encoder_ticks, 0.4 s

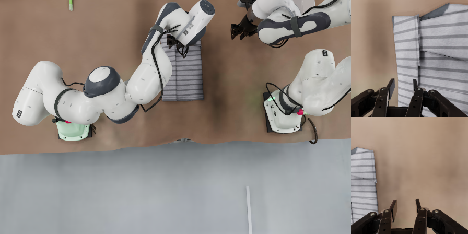R joints 81 -23 -57 -163 -18 154 40, 313 -300 135, 0 22 -98, 2 -98 -22, 40. L joints -115 67 68 -90 -46 96 -38, 293 8 96, 0 37 -93, 1 -93 -37, 40. Camera -287 13 1303, 18 0 -98, -4 -100 -1
2965,1782,1403,189,1845,3802,2503,40,745,2807,2827,1028,1527,3135,1616,40

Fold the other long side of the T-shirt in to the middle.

2965,1782,1403,189,1845,3802,2503,40,569,2699,2935,747,1495,3273,1713,40
